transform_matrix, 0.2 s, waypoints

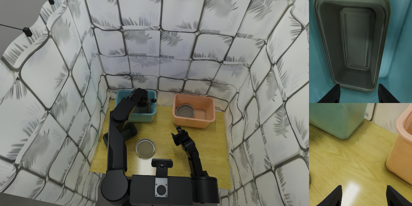R 411 -114 192, 75 39 -53, 51 -86 8, 50. L 643 149 186, 21 20 -96, -97 -5 -22, 42. Camera -133 39 1378, 55 0 -83, 3 -100 2
right matrix: 0.422 0.506 0.752 0.411 0.330 -0.859 0.393 -0.114 0.844 0.082 -0.530 0.192; gripper: 0.050
left matrix: 0.093 -0.974 0.206 0.643 -0.978 -0.051 0.201 0.149 -0.185 -0.221 -0.958 0.186; gripper: 0.042

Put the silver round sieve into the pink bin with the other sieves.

right matrix: 0.433 0.565 0.702 0.409 0.366 -0.822 0.436 -0.086 0.824 0.069 -0.563 0.180
left matrix: 0.082 -0.965 0.247 0.640 -0.983 -0.037 0.181 0.143 -0.166 -0.258 -0.952 0.206; gripper: 0.043
